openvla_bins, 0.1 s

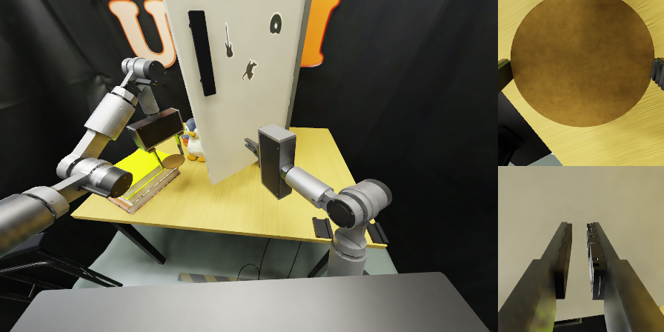R -2 -68 483, -49 -45 74, 9 82 56, 10. L -301 -28 635, 1 74 68, 54 -57 62, 88. Base. Head -2 42. Camera 578, -1 -74 -67

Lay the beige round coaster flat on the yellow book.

128 128 128 128 128 128 27 125 128 128 128 130 130 233 128 128 128 128 128
